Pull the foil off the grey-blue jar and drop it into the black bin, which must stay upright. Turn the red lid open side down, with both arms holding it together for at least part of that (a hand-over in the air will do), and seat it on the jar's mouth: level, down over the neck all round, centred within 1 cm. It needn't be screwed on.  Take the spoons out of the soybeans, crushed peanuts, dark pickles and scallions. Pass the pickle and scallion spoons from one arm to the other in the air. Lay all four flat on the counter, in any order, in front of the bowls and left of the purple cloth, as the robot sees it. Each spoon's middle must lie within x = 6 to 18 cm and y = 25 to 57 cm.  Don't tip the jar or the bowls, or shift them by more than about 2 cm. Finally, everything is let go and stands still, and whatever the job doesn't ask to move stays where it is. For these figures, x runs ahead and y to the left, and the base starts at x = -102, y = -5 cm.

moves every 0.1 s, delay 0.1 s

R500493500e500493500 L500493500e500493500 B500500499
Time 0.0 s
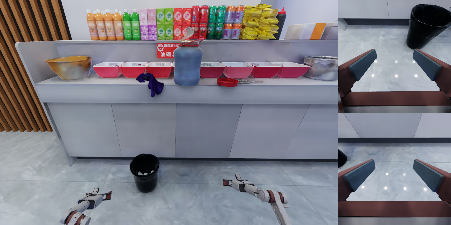C528 R597698402497567574600503501078e605655255 L404706388501567575600500499078e397657239 E500528

R502485500e501486500 L503482503e501486501
R503481500e501482500 L503479503e501482501
R502482500e501482500 L502480502e500482501
R501482500e501482500 L503480502e500482501
R501482500e501482500 L503480502e500482501
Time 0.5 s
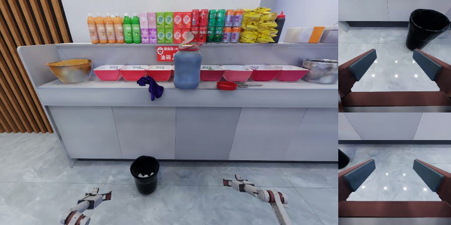C528 R594701401497567574600503501078e601659255 L401709388501567575600500498078e394660240 E500528

R501482500e501482500 L502480501e501482501
R501482500e500482500 L502480501e501482500
R501482500e500482500 L502480502e500482501
R500482500e500482500 L502480502e500482501
R500482500e500482500 L502480502e501483501
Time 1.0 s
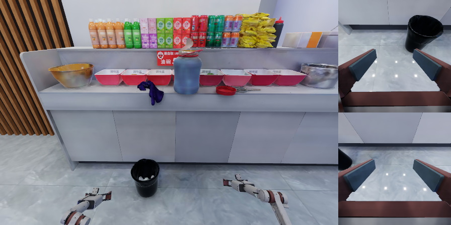C528 R599705399498567574600503500078e606663252 L406713386501567575600500498078e398664238 E500528

R500482500e500482500 L502480502e501483501
R501482500e501482500 L502480502e500482501
R500482500e500482500 L502480501e500482501
R500482500e500482500 L502480501e500482501
R500482500e500482500 L502480502e501482501
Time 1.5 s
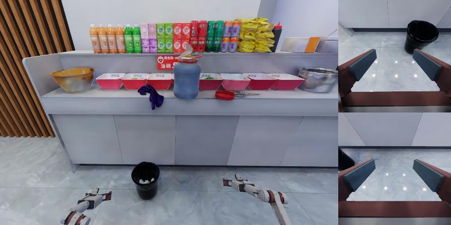C527 R595699402497567574600503501078e603657256 L402708388501567575600500499078e396659240 E500528

R501482500e500482500 L503480502e501482501
R501482501e500482501 L503480502e500483501
R500482500e500482501 L502480502e500483501
R500481500e501482500 L502480502e501482501
R501482500e500482500 L502480502e501482501
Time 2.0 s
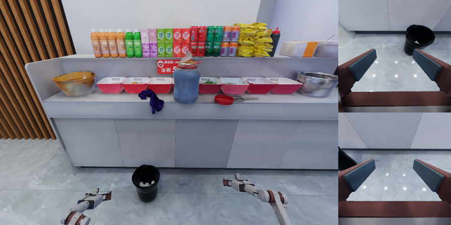C529 R597700400497567574600503501078e604658254 L404708387501567575600500498078e397659239 E500528

R501482500e500482500 L502480501e500482501
R500482500e500482500 L502480501e500482501
R500482500e500482500 L502480502e501482501
R500482500e500482500 L502480502e501483501
R500482500e500482500 L503480502e500483501
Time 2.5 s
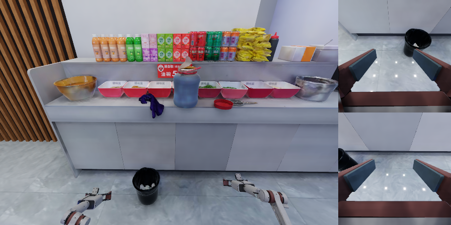C527 R595698406496567574600503503078e605656260 L402707389500567575600500500078e398658241 E500528

R500482500e500482500 L502480502e500482501
R501482500e500482500 L502480502e500482501
R501482500e500482500 L502479502e501482501
R500482500e500482500 L502480501e501482501
R500482500e501482500 L502480502e500482501
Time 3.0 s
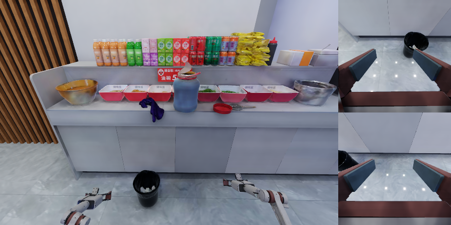C528 R594701403497567574600503502078e603659257 L401709388500567575600500499078e395661239 E500528

R500482501e501482501 L503480502e500483501
R500482500e500482500 L502480502e501483501
R500482500e500482500 L502480501e501482501
R500482500e500482500 L502480501e500482501
R500482500e500482500 L502480502e500482501
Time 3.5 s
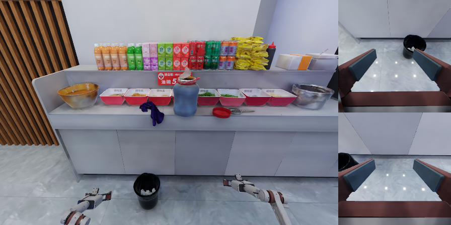C528 R592705403497567574600503501078e599663257 L399713390501567575600500498078e391664242 E500528

R500482500e500482500 L503480502e501482501
R500482500e500482500 L502480502e501482501
R500482500e500482500 L502480502e500482501
R500482500e500483500 L502480502e500483501
R500482500e500483500 L502480502e501483501
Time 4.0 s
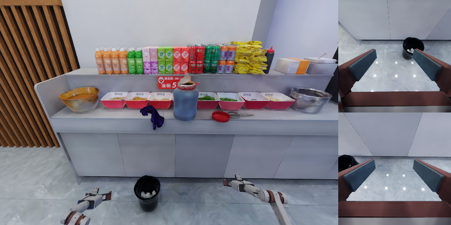C528 R592702399498567574600503500078e598660253 L399710387502567575600500498078e390662239 E500528

R500482500e500482500 L502480502e501482501
R500482500e500482500 L502480501e500482501
R501482500e500482500 L502480501e500482500
R501482500e500482500 L503480502e501482501
R500483500e500482500 L503480502e501482501
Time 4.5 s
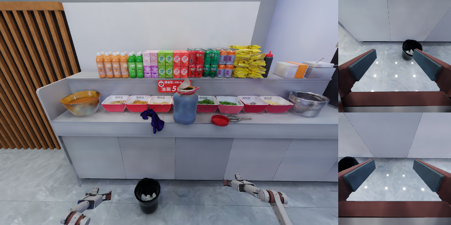C527 R595698403497567574600503501078e603656257 L402706390501567575600500499078e395658241 E500528

R500483500e500482500 L502480502e500482501
R500482500e500482500 L502480502e500482501
R500482500e500482500 L502480502e500482501
R500482500e500482500 L502480502e501482501
R500482500e500482500 L502480502e501482501
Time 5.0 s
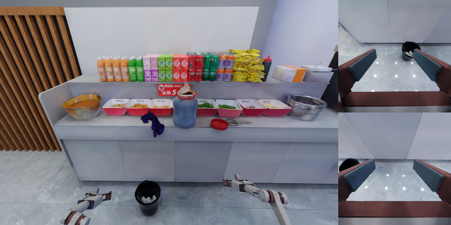C528 R593704399497567574600503502078e602662253 L400712385500567575600500499078e394663236 E500528

R500483500e500483500 L501481501e500483500
R500482500e500483500 L501481500e500483500
R500482500e500482500 L502480501e500482500
R500482500e500482500 L502480501e500482501
R500482500e500482500 L501481501e501482501
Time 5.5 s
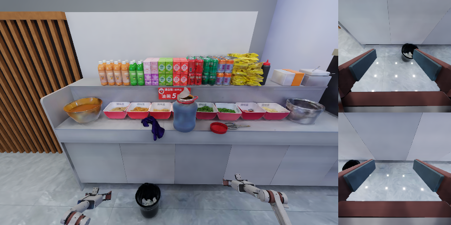C527 R594698402497567574600503501078e602656256 L401706389501567575600500499078e394658240 E500528

R500483500e500482500 L501481501e501482501
R500489500e500488500 L501487501e500488501
R500495500e500495500 L502494501e500495501
Re500499500 L502498501e500499501
Re500499500 L501498501e501499501
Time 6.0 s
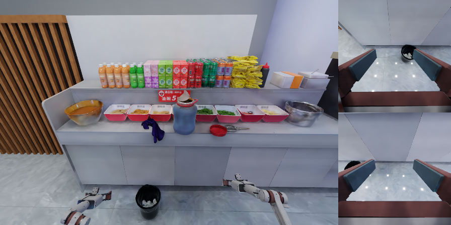C528 R595699401497567574600503502078e603657255 L402708387501566575600500499078e395659239 E500528

Re500499500 L501498501e501499501
Re500499499 L502498502e500499501
L501499501
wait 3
R498490499 L500488501
R496481498 L500477501
R495468498499500500500 L501462503498500500500
R494457498498500500500 L501450504
R492449498498500500500 L501441506499500500500
R491444498498500499500 L502438505498499500500
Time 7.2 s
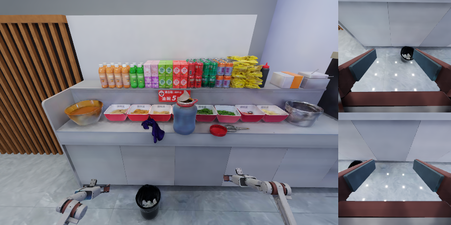C528 R592685399497570571600502502078e602656260 L402690388501569572600500499078e393658246 E500528

R491441498 L502435507498499500500
R491442498499500500500 L502435507
R491443498498500500500 L502434507499500500500
R491441499499500500500 L501435506498500500500
R491441499499500500500 L501435507499500500500
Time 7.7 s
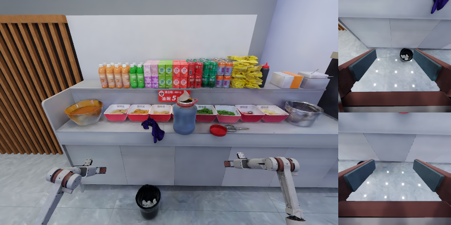C528 R588656397498573568600501502078e599651275 L403658390499573568600500501078e393654267 E500528

R491442499499500500500 L502435507499500500500
R491441499499500499500 L502435507499500500500
R490441498499500499500 L501434507499500500500e512465557
R491447499499500500500 L501440506499500500500e514464552
R493455500 L502446506499500500500
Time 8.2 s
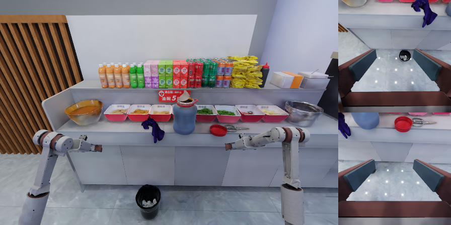C528 R584627395498576565600501502078e596640297 L403626392499576565600500501078e395640294 E500528

R495467500499500500500 L501461504
R496478500 L501472504
R498489500 L500488501
R499497500 L500497501e505497503
R500499500 Le505498502
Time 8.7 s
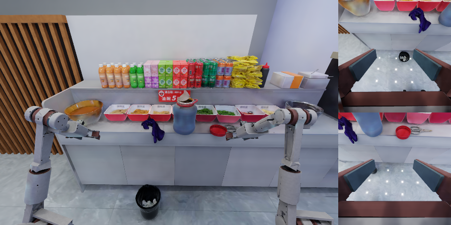C528 R582613395498576565600500502078e594631307 L404611394499576565600500501078e398629308 E500528

hold
hold
hold
E500588
E500588
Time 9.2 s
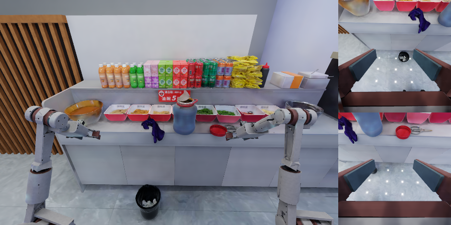C528 R581613395498576565600500502078e594631307 L404611394500576565600500501078e399629308 E500530

E500545
E500508
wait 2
B505500499
B510499499
B515499499
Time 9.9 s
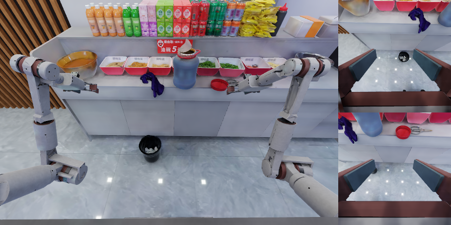C545 R583610395498576565600500502078e595627307 L405607394500576565600500501078e400626308 E500546

B518499499
B520498499
B520498500
B520498499
B520498499
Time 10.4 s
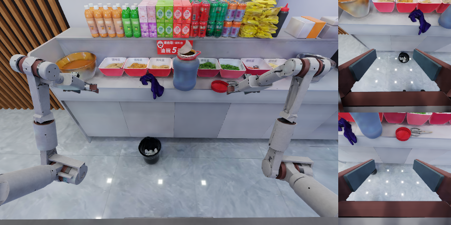C546 R580610394499576565600500501078e593627306 L403607394500576565600500500078e397626308 E500546

B519497499
B519497499
B519497499
B519498499
B520498499
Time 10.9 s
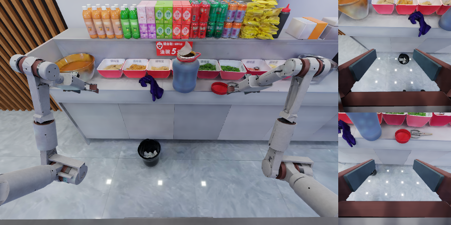C546 R581611392498576565600500502078e594628305 L404608391499576565600500501078e399626305 E500546

B520498499
B520497499
B520497499
B519497499
B519498499
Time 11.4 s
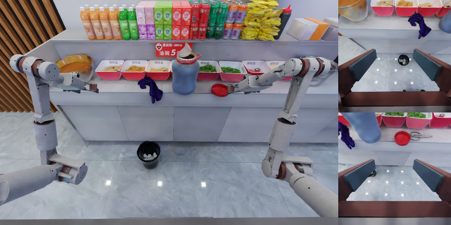C545 R582610394498576565600500503078e595627307 L404607392499576565600500501078e400625306 E500546

B519498499
B519498499
B520497499
B520497500
B520497500
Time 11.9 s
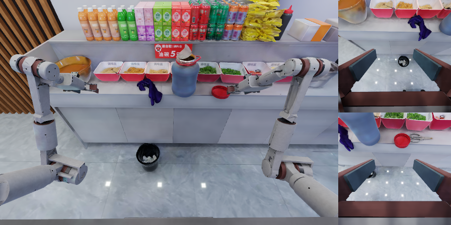C545 R580609396498576565600500503078e593626308 L402606393499576565600500501078e397624307 E500546

B520497499
B520498499
B519498499
B519498499
B519497499
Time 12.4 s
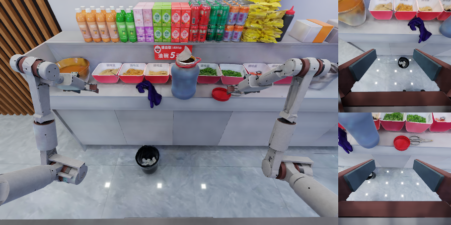C545 R583615394498576565600500502078e596632307 L406612393500576565600500501078e400630307 E500546

B519497499
B520497499
B520498499
B520498499
B520498499
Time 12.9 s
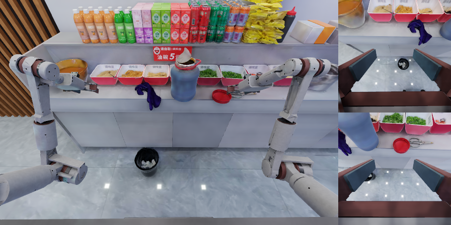C545 R580608391499576565600500502078e593625304 L403606391500576565600500500078e397624305 E500546

B519497499
B519497499
B519497499
B519498499
B520498499
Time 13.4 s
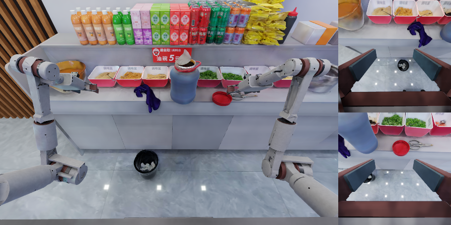C545 R583608395499576565600500501078e595625308 L406605396500576565600500500078e400623310 E500546

B520498499
B520497499
B520497499
B520497499
B519497499
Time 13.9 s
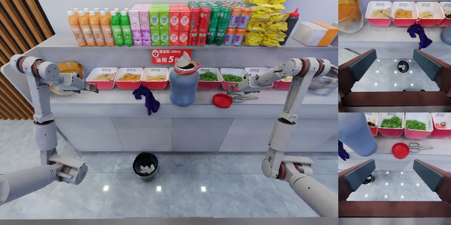C546 R580610395498576565600500502078e593627307 L403608393499576565600500501078e398626307 E500546

B519498499
B519498499
B519498499
B520498499
B520497500
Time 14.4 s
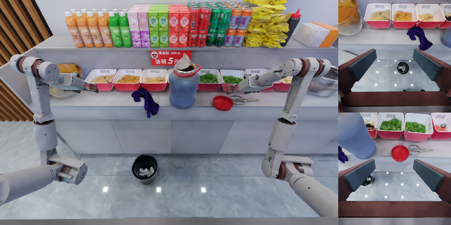C545 R583611394498576565600500502078e596629306 L406609392499576565600500501078e400627306 E500546

B520497500
B520497499
B519497499
B519498499
B519498499
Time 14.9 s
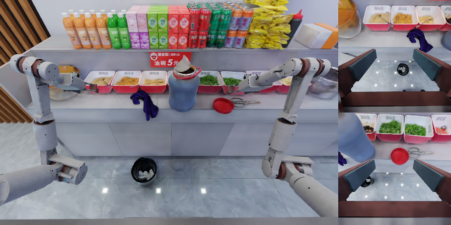C545 R580610393499576565600500501078e592627305 L402607393500576565600500500078e396625307 E500546

B519498499
B520497499
B520497499
B520497499
B520498499
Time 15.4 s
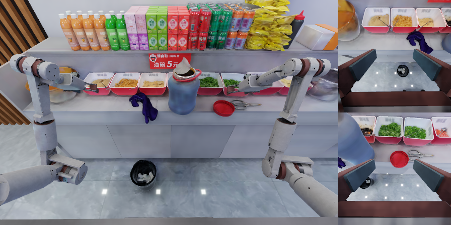C546 R583611394498576565600500502078e596628307 L406608392499576565600500501078e401626306 E500546

B520498499
B519498499
B519497499
B519497499
B519497499
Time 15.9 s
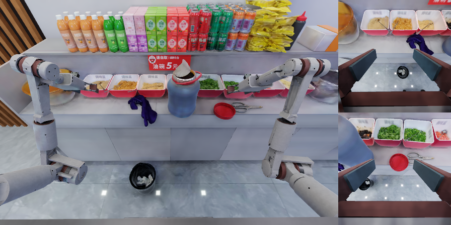C545 R581609396498576565600500502078e594626308 L404606394499576565600500501078e399624308 E500546

B520498499
B520498499
B520498499
B520497499
B520497499
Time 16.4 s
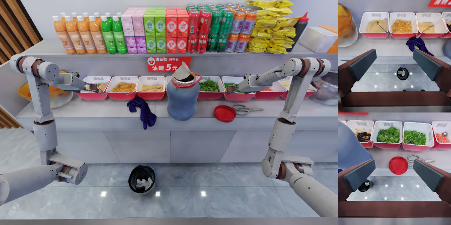C546 R578611393498576565600500502078e591629305 L401609392500576565600500501078e395627306 E500546

B519497499
B519498499
B519498499
B519498499
B520497499
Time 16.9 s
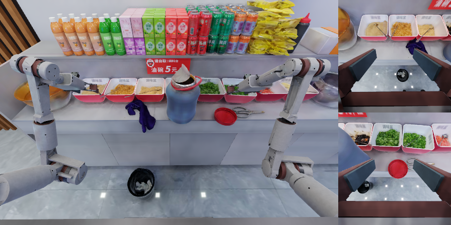C545 R581609396498576565600500502078e594627308 L404607394499576565600500501078e399625308 E500546

B520497499
B520497499
B520497500
B520498499
B519498499
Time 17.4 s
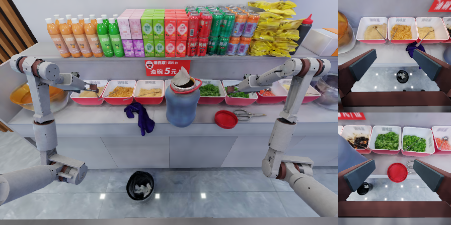C546 R583612394498576565600500502078e596629306 L406610392499576565600500501078e400628306 E500546

B519498499
B519498499
B519497499
B520497499
B520497499
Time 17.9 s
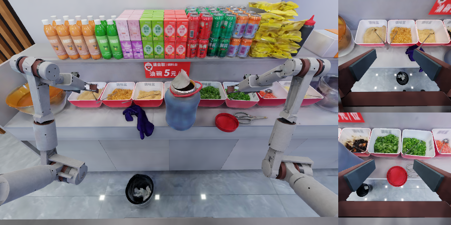C545 R581610394499576565600500502078e593627306 L404608394500576565600500500078e398626307 E500546

B515498499
B510498500
B505499500
hold
hold
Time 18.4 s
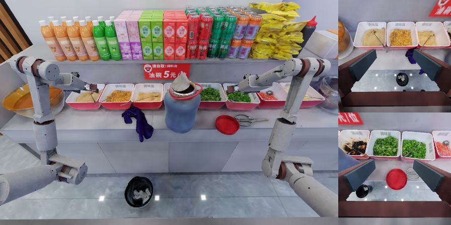C546 R581610392498576565600500503078e595628305 L404608389499576565600500502078e399626303 E500546

hold
R502505498498501500500 L511496499499499499468
R505510495496502500500 L522493498499498497468
R508515492494504501500 L540487497499497495476
R510518491493505501500 L551484496499496494495
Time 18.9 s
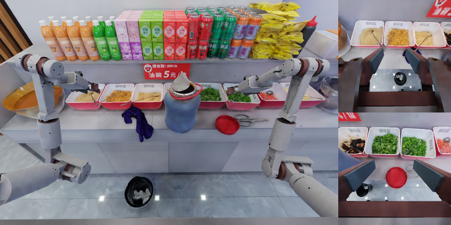C546 R582613391499579562600501501078e595628305 L410607388499577563600497504048e405624305 E500546

R513524489491506501500 L559480497500497494500
R515528486489507502500 L562480496499496493500
R517531485488507502500 L563480496499496493500
R517531485488507501500 L562480496499497494500e527478510
R516530485488507501500 L563480495499497493500e523476511
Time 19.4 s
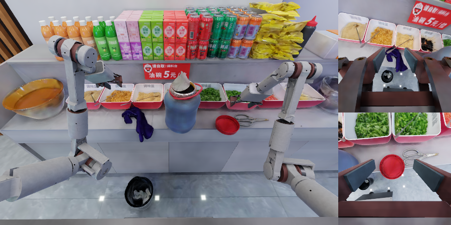C546 R589628384503589545599502489078e596629303 L441597387504578562598485513045e427615310 E500546

R515528486489507502500 L560479496499496494500
R513523489491506502500 L562479495499496494500
R510519491493504501500 L563480495499496493500e529474504
R507513493495503500500 L563480495499496493500e511470512
R505509495496502500500 L560479496499496494500
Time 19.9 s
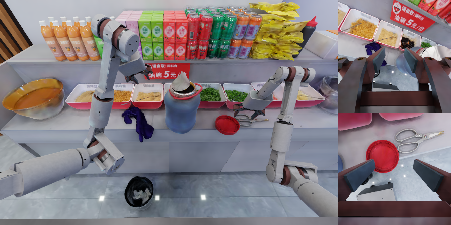C546 R596640379505595530598501479078e598631301 L471588385508579561594474522045e441604313 E500546

R502504498 L560479496499496495500
L560479495499496494500e499455518
L554480496500497495500e497454517
L548482498500497496500
L535486498500497497500
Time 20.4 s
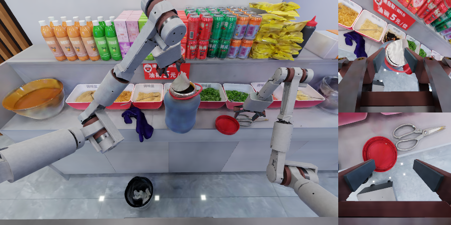C546 R597642377506596526597500478078e599631301 L506578384514579560587462530045e442583322 E500546

L523490498500498498500e500474505
L510495500
L501498501
hold
hold
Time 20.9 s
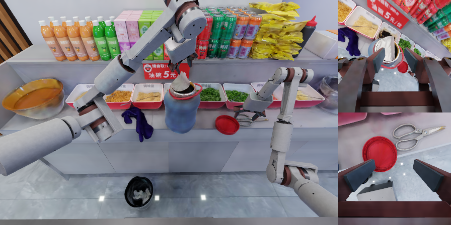C546 R597642377506596526597500477078e599631301 L514573383515578560586459532045e443572324 E500546

hold
R502510502500500500460 L501505504500499500484
R505520504500500500460 L502510509500498500484
R507529505500500501462 L503516513500496500490
R507534507500500501481 L503520516501496500500
R506529505 L503517513500497501500e495501502
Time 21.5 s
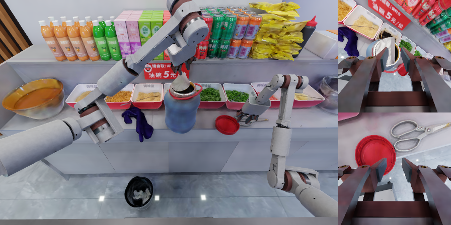C546 R599651380505596527597501477032e599634297 L515578388512578561584459535030e443574324 E500546

R503521503 L502513510e495498502
R502517503 L501509509
R501516503 L500510508
R501514503 L500509507
R501514503 L501509507
